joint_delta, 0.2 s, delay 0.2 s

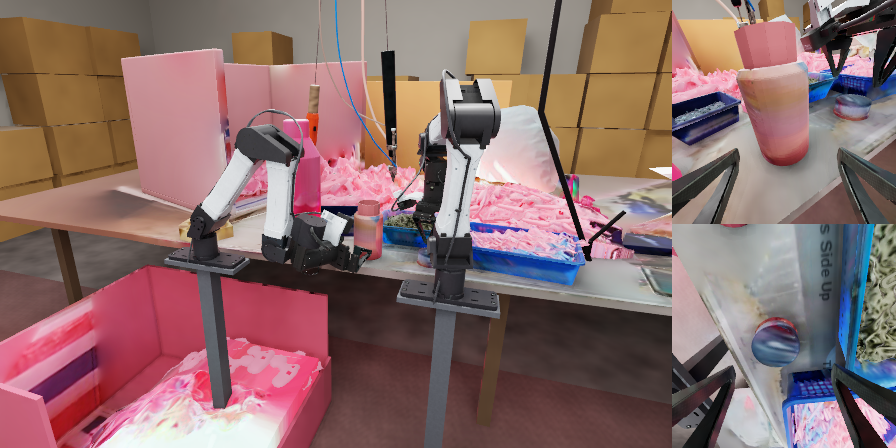R joints 17 79 51 -60 1 -63, 214 -248 85, 3 -1 -100, 98 -19 3, 94. L joints -93 129 33 81 -66 -8, 135 -54 51, 89 -44 -10, -45 -89 -10, 98. Camera -813 -326 447, 90 30 -32, 32 -95 0

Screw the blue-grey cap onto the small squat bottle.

R498502500484492493499 L503505491509504495500
